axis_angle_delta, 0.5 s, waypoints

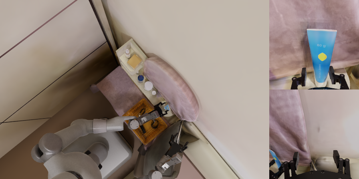R 565 -220 327, 95 16 -26, 16 -99 -2, 71. L 638 -33 140, 94 -20 -26, -21 -98 0, 47. Camera 463 77 1577, 7 8 -99, 77 -64 0

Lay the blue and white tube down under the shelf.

left position: 0.4 -0.4 0.3; rotation: -0.14 0.94 0.30 0.4; gripper: 0.0
